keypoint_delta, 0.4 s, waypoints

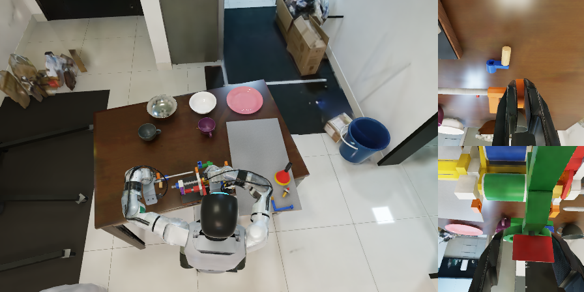R -31 1057 494, -11 86 50, -97 1 -23, 50. L -309 1128 465, -5 98 19, -97 0 -24, 9. Camera 1235, 0 86 51, 100 0 0

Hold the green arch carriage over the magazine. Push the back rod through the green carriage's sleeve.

R501519499488499499511498504 L501500501506499501489500497
